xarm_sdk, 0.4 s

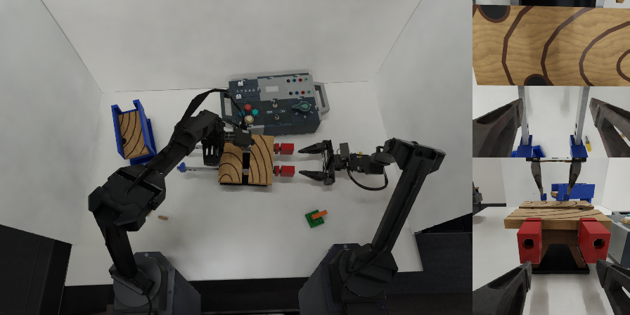R 349 -196 93, 7 100 0, 100 -7 2, 66. L 371 93 141, 0 0 -100, -100 10 0, 67. Camera -20 32 1017, 39 -1 -92, -4 -100 -1
right.set_servo_cartesian([349.0, -196.5, 93.3, 83.0, -88.9, -177.3])
right.set_gripper_position(831)
left.set_servo_cartesian([370.9, 92.5, 140.8, 179.9, -0.1, -95.6])
left.set_gripper_position(846)

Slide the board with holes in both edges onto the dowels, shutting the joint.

right.set_servo_cartesian([349.9, -191.2, 93.6, 76.0, -89.1, -170.4])
right.set_gripper_position(846)
left.set_servo_cartesian([370.8, 91.0, 130.4, 180.0, -0.1, -95.6])
left.set_gripper_position(850)
